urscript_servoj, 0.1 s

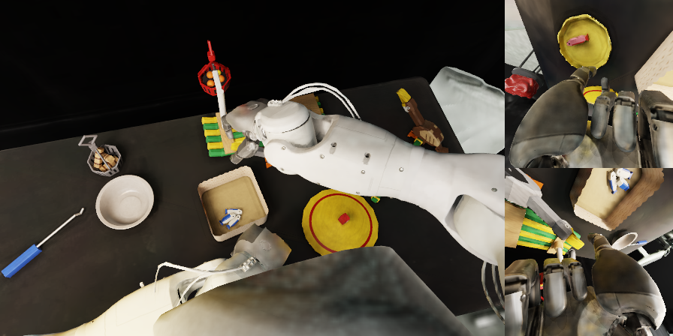R joints 82 -24 1 76 -88 17 -31, 547 1 104, 1 20 -98, -100 6 0, 42, tips -58 -64 202, -54 -116 202, -28 -75 100, -8 -78 94, 10 -86 82. L joints 53 -37 7 119 -120 34 -36, 287 -23 59, -2 0 -100, 89 -46 -2, 19, tips -45 81 194, -44 109 193, -26 77 97, -6 80 93, 13 86 84. Camera 180 34 788, 41 -8 -91, -20 -98 0
servoj([1.4299, -0.4207, 0.0110, 1.3218, -1.5372, 0.2891, -0.5351]) # right
rq_move(142) # right
set_thumb([-0.058, -0.064, 0.202]) # right
set_index([-0.054, -0.116, 0.202]) # right
set_middle([-0.028, -0.075, 0.100]) # right
set_ring([-0.008, -0.078, 0.094]) # right
set_little([0.010, -0.086, 0.082]) # right
servoj([0.9313, -0.6401, 0.1291, 2.0732, -2.0957, 0.6012, -0.6254]) # left
rq_move(206) # left
set_thumb([-0.045, 0.081, 0.194]) # left
set_index([-0.044, 0.109, 0.193]) # left
set_middle([-0.026, 0.077, 0.097]) # left
set_ring([-0.006, 0.080, 0.093]) # left
set_little([0.013, 0.086, 0.084]) # left

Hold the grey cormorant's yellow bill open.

rq_move(255) # right
set_thumb([-0.051, -0.079, 0.197]) # right
set_index([-0.048, -0.101, 0.197]) # right
rq_move(199) # left
set_thumb([-0.045, 0.082, 0.193]) # left
